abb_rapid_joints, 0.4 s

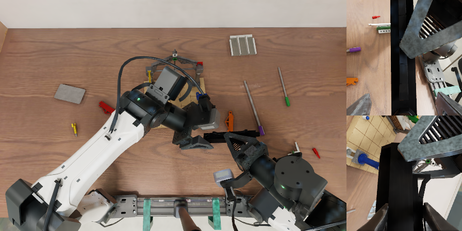R joints 45 28 44 -45 8 -97, 177 -118 268, 74 49 -47, 27 42 87, 30. L joints -40 87 74 -48 55 42, 192 -68 247, -28 -82 -50, -96 19 22, 60. Camera 62 32 784, 33 -1 -94, 0 -100 0
T_ROB_R: MoveAbsJ [45.3,28.2,44.4,-44.6,7.9,-97.3], vmax, fine, tool0;
T_ROB_R: g_MoveTo 30.4;
T_ROB_L: MoveAbsJ [-39.7,87.4,74.3,-48.2,55.2,41.8], vmax, fine, tool0;
T_ROB_L: g_MoveTo 60.5;

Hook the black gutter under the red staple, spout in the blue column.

T_ROB_R: g_MoveTo 0.0;
T_ROB_L: MoveAbsJ [-39.7,87.3,74.2,-48.2,55.1,41.6], vmax, fine, tool0;
T_ROB_L: g_MoveTo 20.1;
